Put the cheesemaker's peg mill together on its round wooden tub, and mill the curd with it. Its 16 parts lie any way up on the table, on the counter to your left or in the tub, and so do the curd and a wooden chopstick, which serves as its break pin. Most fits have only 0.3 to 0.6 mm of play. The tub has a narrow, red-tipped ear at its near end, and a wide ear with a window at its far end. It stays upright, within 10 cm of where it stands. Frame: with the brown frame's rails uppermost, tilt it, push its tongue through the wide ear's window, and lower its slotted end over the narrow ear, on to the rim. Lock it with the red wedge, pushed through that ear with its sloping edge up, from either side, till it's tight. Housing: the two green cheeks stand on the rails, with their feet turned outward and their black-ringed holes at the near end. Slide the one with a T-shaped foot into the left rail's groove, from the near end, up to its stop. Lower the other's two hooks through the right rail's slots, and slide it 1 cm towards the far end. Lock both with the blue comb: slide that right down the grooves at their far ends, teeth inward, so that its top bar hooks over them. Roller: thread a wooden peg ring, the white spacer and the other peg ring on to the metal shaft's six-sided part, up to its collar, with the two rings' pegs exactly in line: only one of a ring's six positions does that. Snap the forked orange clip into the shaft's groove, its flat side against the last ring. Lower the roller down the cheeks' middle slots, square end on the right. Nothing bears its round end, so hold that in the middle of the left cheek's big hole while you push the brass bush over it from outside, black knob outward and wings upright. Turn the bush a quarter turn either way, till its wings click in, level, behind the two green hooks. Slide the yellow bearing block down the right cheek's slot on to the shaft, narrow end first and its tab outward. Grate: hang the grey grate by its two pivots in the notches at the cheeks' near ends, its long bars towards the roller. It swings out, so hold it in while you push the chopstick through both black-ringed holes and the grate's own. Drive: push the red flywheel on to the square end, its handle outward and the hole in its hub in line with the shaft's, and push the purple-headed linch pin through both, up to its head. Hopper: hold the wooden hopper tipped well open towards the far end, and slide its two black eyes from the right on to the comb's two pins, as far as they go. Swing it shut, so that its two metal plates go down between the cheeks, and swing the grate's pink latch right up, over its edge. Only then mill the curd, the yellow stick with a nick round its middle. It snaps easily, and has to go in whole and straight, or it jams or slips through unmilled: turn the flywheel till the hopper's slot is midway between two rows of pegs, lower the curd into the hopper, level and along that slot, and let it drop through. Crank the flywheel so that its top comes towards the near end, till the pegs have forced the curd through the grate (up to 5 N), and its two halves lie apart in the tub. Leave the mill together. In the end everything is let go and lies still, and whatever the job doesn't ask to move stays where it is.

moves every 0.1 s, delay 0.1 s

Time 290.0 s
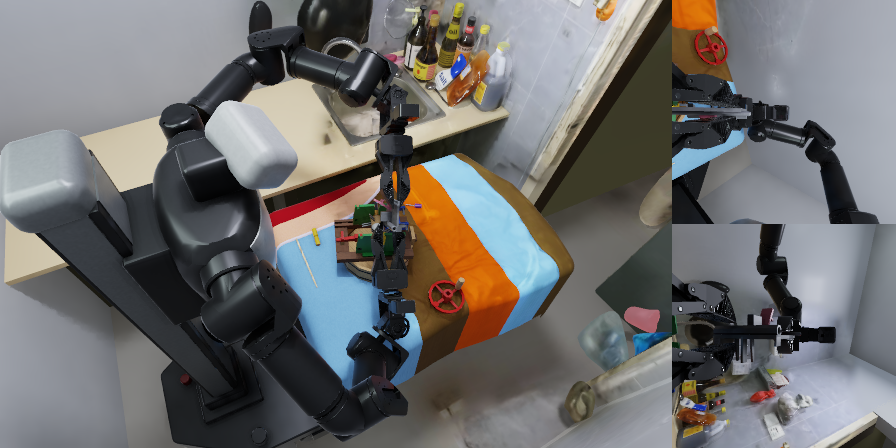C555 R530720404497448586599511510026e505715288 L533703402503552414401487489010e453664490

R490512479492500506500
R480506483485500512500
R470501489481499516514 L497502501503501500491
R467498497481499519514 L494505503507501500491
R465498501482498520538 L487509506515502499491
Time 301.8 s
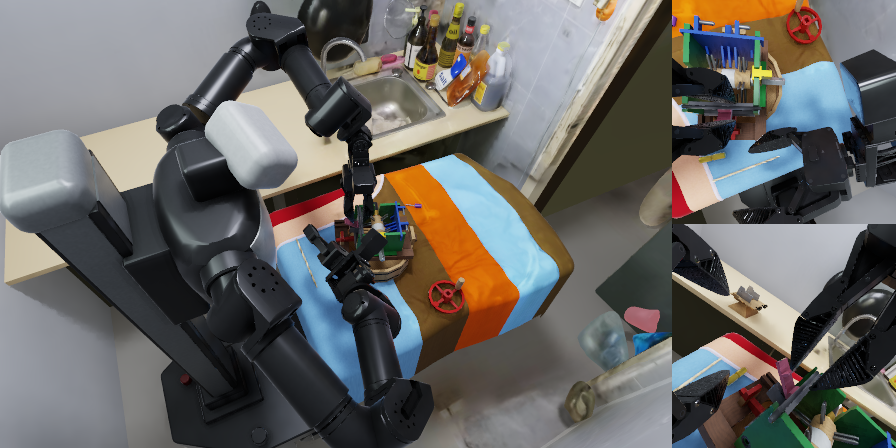C555 R485745414467539586566575491093e514691277 L510736416503596472400501492020e452652488

L459498523493495496512
L457511520493495497521
L461517518493495498516
L462524514494494500517
L462528513494493501510
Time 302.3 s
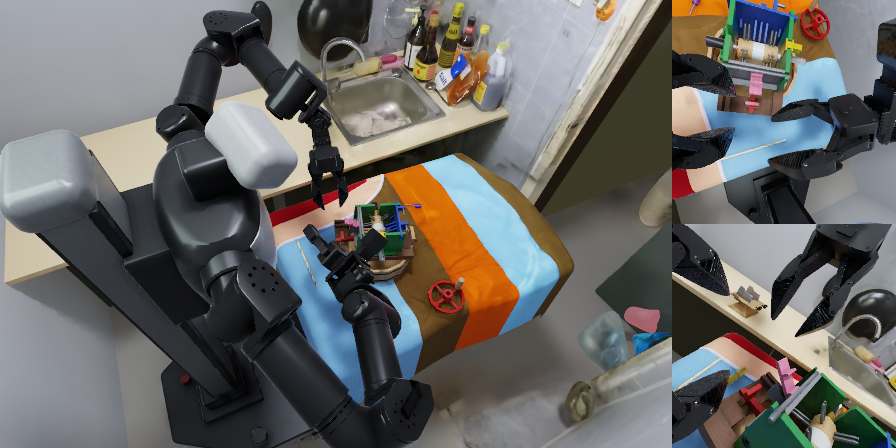C555 R485745414467539586566575491093e514691277 L494736426512592463401507485040e425657500

L461534511494493501506
L458540511494491502500
L458545509494491503500
L460547507494491503500
L464546505495492503500
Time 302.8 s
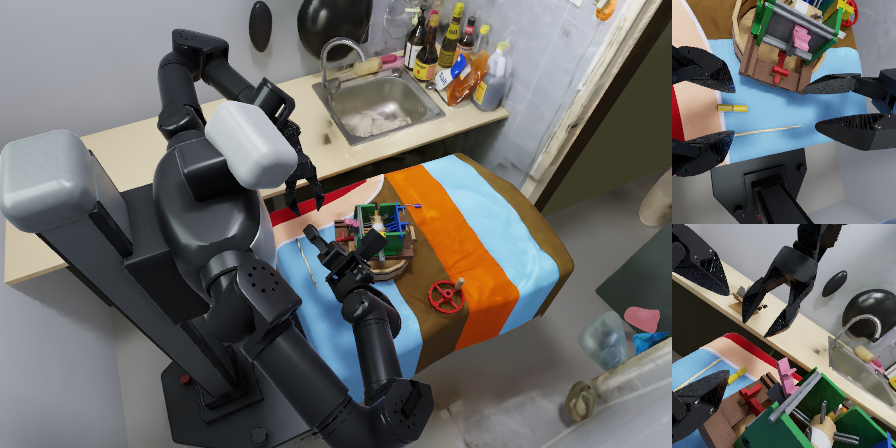C555 R485745414467539586566575491093e514691277 L475755434518588457405505470050e395670500

L467545504495493503500
L476534503497495503500
L482525502498496503500
L493511500
L496505501
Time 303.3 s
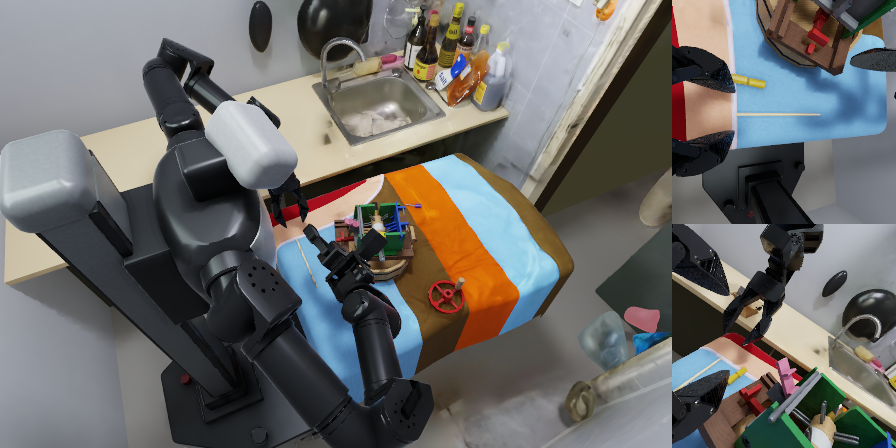C555 R485745414467539586566575491093e514691277 L464771436520587454408501461050e383674496

hold
hold
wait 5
L501507497500500500487
L502513493500500500487
L501519489500500501481
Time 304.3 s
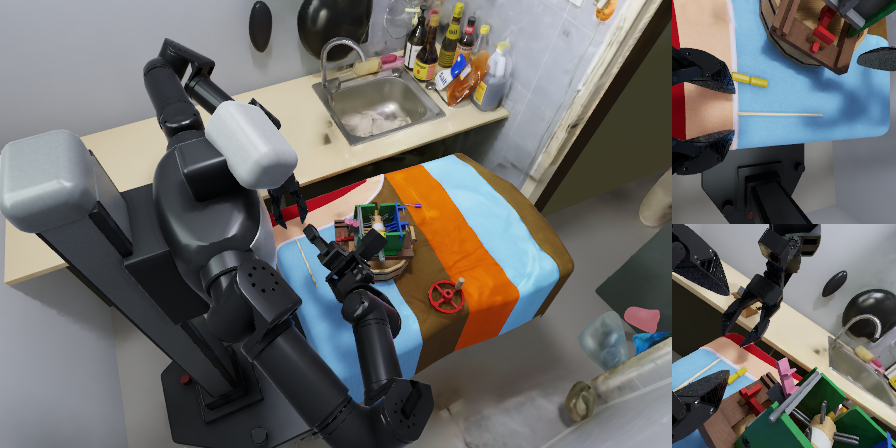C555 R485745414467539586566575491093e514691277 L464774435520587454408501461044e385674497

L502522488500500501487
L501520490500501501492
L500516492
L501513493
L501512493
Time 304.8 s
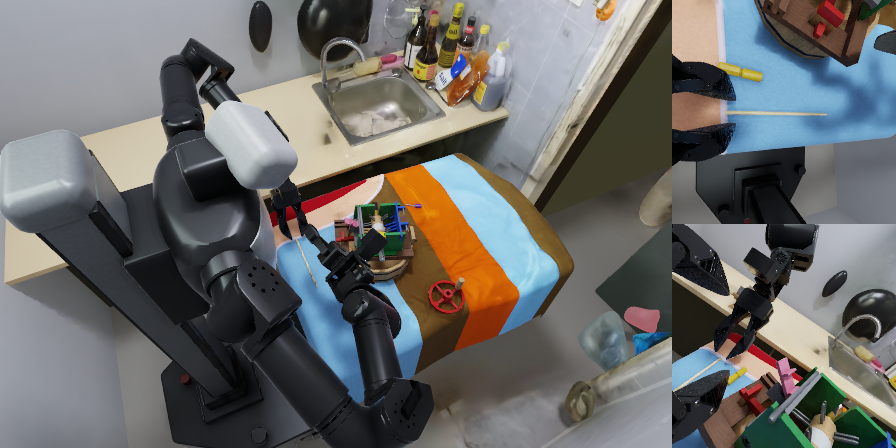C555 R485745414467539586566575491093e514691277 L465783431520587454408501461029e396676500

L501510494
L501508495
L500504497
L500501498
L500500499500500500471
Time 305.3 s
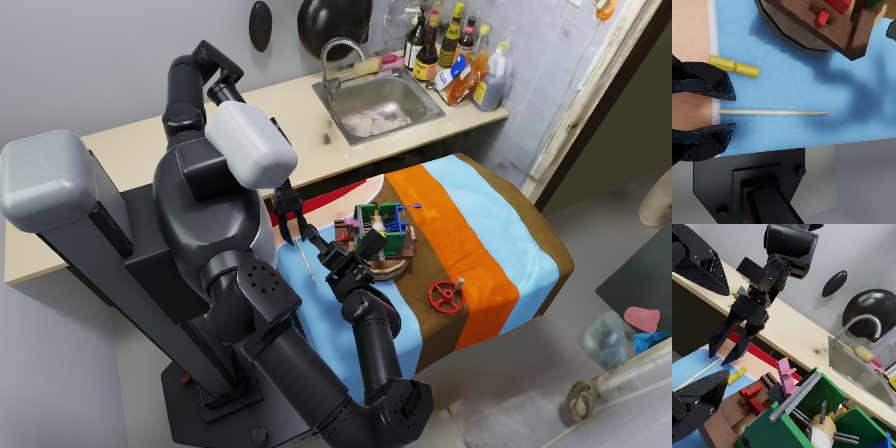C555 R485745414467539586566575491093e514691277 L466786429520587454408500461029e401677501

L500500499500500500471
L500500499500500500480
hold
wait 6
R502501500499504501500 L500494500
R505503500497508503500 L500489501
